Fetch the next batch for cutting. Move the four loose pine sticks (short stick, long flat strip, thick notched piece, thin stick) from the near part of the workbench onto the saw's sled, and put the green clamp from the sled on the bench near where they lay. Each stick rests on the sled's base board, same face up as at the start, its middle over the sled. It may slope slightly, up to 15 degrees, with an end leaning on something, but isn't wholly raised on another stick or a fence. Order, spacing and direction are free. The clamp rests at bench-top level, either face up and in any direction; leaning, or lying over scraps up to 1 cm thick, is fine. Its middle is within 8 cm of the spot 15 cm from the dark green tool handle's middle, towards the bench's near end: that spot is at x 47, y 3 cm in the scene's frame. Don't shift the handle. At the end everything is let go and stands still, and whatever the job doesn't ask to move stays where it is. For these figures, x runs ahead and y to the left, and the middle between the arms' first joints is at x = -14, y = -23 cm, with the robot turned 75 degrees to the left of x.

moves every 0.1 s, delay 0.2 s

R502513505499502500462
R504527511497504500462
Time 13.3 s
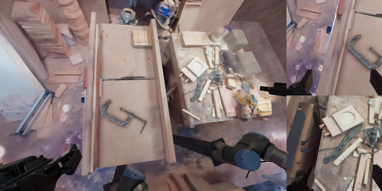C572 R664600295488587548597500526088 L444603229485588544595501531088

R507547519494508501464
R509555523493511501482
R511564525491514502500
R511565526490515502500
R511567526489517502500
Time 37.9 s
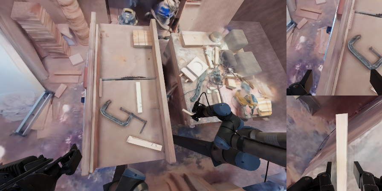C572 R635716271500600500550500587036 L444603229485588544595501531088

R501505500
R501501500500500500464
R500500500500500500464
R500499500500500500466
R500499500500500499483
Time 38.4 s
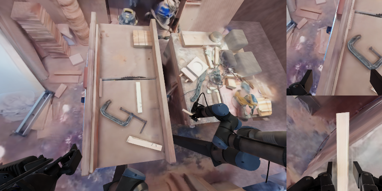C572 R635717271500600500550500587018 L444603229485588544595501531088

R500495500500500500483
R499490500500500500483
R499480501
R498474501
R498466501
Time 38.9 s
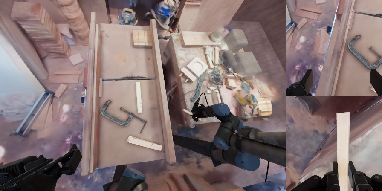C572 R635714271501600500550500587018 L444603229485588544595501531088

R499463500
R499474500
R499488500
hold
hold
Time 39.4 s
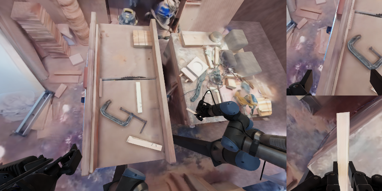C572 R635702271500600500550500587018 L444603229485588544595501531088

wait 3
R486489505500502500490
R473479508500504500490
R456467513500511500490
R451464514500516500490
R443462517500523500490
R441464517500526500490
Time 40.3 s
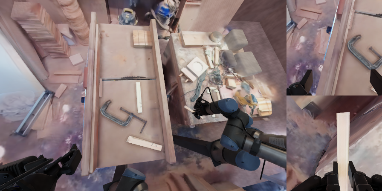C572 R620691276500600500562500578018 L444603229485588544595501531088

R437468519500530500490
R436471519500531500490
R434477520500531500490
R433480520500530500490
R431487521500528500490
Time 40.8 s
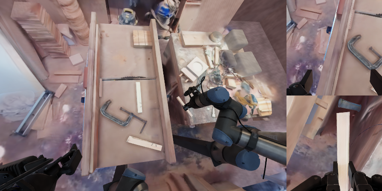C572 R591677284500600500591500542018 L444603229485588544595501531088

R430491521500527500490
R430497521499521499490
R430499521499517499490
R430506521500508499490
R431512520500504500490
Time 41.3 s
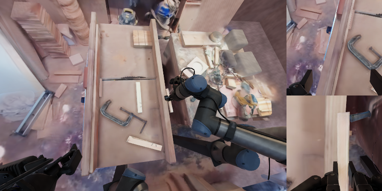C572 R562674293500600500599500511018 L444603229485588544595501531088

R440530518
R449544515
R469556509
R482556505
R495549502
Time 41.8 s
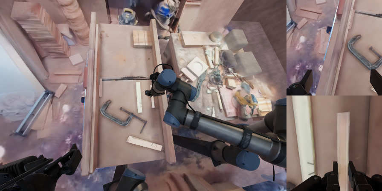C572 R536687301500600500600500507018 L444603229485588544595501531088

R499543500
R501530500
R502523499
R501511500
R502506499
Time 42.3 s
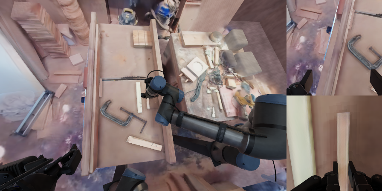C572 R535704301500600500600500507018 L444603229485588544595501531088

R501502500
R501502500
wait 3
R501501500500500500518
R501501500500500500518
R501500500500500500518
